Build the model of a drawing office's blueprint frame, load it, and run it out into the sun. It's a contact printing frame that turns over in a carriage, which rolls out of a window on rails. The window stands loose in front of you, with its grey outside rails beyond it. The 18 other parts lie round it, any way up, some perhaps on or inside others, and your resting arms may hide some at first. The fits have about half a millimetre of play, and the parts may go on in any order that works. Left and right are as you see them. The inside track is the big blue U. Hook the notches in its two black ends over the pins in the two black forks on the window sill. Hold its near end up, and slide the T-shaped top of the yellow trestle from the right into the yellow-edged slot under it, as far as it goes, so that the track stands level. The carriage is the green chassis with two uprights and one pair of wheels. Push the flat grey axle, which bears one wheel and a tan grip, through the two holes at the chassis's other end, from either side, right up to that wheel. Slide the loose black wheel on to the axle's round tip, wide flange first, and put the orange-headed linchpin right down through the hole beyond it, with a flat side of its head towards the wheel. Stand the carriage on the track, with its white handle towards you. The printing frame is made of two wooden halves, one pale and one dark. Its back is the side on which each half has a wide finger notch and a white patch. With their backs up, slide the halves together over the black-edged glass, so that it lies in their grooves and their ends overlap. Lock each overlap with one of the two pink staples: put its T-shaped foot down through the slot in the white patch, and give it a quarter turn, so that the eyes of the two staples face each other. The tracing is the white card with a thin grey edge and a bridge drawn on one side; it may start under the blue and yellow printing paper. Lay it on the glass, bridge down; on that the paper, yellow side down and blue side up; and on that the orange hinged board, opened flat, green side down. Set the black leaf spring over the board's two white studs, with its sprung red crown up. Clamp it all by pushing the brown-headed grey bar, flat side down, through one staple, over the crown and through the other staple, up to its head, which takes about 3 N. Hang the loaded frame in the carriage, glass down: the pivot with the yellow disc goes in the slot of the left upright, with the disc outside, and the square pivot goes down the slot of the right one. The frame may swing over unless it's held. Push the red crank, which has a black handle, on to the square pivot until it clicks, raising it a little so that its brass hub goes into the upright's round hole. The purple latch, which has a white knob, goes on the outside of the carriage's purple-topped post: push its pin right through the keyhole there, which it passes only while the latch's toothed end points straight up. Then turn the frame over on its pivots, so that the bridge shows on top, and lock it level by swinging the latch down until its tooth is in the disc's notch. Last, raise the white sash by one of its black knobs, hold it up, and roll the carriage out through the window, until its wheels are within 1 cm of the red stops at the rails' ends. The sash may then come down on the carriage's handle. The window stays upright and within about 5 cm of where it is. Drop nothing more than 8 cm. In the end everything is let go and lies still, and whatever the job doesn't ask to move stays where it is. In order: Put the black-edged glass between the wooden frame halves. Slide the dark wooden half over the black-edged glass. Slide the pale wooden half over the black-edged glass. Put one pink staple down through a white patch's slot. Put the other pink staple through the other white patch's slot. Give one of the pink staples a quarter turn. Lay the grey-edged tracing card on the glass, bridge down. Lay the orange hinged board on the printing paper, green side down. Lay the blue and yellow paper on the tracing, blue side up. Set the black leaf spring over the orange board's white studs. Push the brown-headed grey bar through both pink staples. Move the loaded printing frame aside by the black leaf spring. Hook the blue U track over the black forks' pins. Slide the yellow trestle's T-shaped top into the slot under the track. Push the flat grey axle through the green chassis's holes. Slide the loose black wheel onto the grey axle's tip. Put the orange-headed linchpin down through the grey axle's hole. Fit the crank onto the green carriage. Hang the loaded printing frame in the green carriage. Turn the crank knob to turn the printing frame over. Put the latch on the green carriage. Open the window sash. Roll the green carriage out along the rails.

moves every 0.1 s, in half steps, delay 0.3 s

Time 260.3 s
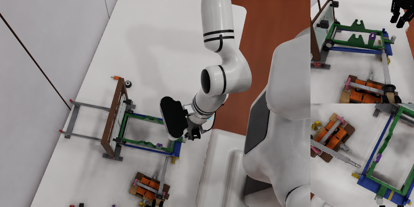C568 R524714313489599500477498597021e528607360 L504722265522566572597491479013e529640193

R507508486500518494500
R507506488500516496500
R504504494500508498500
R504502496
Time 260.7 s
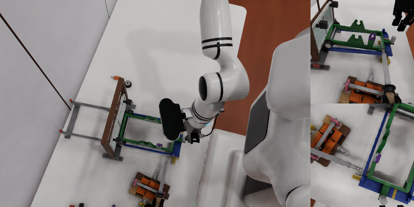C568 R525715311492600501487498599021e528609358 L504722265522566572597491479013e530640193

hold
hold
hold
hold
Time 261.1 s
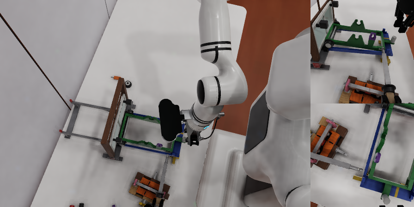C568 R525715310493600501491498600021e528610357 L504722265522566572597491479013e530640193

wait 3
R494518500
R490532499
R492532500
R496518498
R496516500
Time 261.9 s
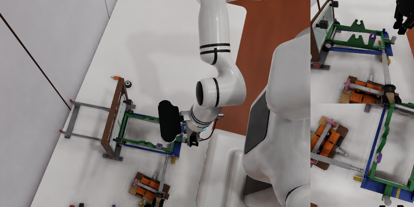C568 R524719310493600501491498600021e528611356 L504722265522566572597491479013e529640193

R496518500
R498518500
R498510500
R498510500
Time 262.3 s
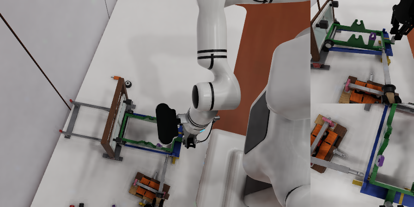C568 R523722310493600501491498600021e528614356 L504722265522566572597491479013e529640193

R498514500
R500516500
R498514500
R498508500
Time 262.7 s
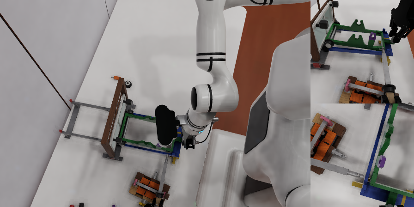C568 R523725310493600501491498600021e528616355 L504722265522566572597491479013e529640193

hold
hold
hold
R500500500502498500478
